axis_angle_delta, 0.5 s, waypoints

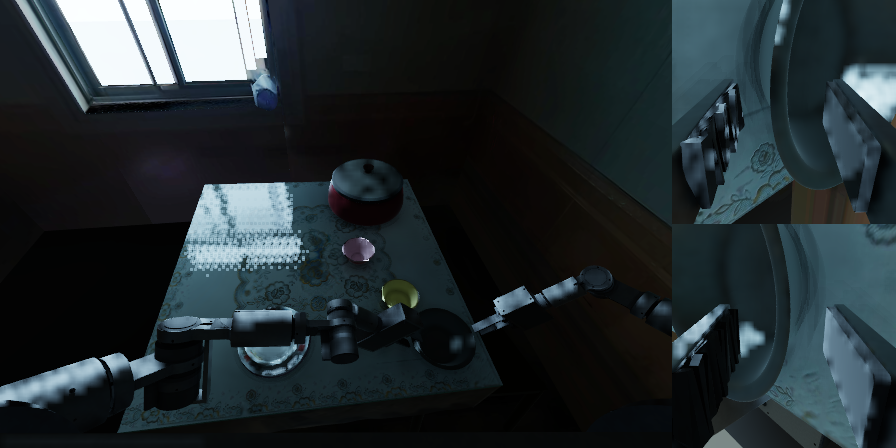R 435 -415 78, -8 69 -72, 8 -71 -70, 34. L 410 -217 63, 8 -69 -72, 8 -71 70, 34. Base. Camera 59 0 864, 71 -1 -70, 0 -100 0

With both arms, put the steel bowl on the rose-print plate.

right position: -0.3 2.4 -2.5; rotation: -0.81 0.35 0.48 0.1; gripper: 3.4
left position: 0.4 -1.0 -1.1; rotation: 0.73 -0.61 0.32 0.2; gripper: 3.4
base: 0.0 0.0 0.0
